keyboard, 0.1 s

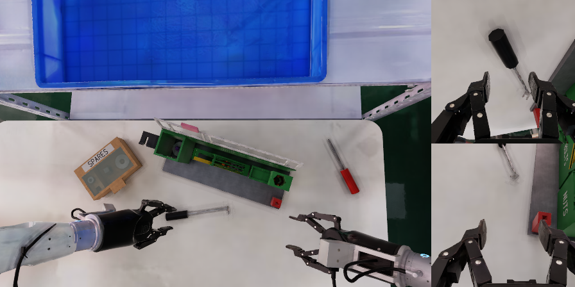R 102 751 -140, -74 67 10, 13 0 99, 61. L -212 805 -120, 47 88 -1, 23 -11 97, 46. Camera 870, -11 99 11, 99 11 0

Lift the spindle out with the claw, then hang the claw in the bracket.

L> f2 s1 k1 q4 l1 x1
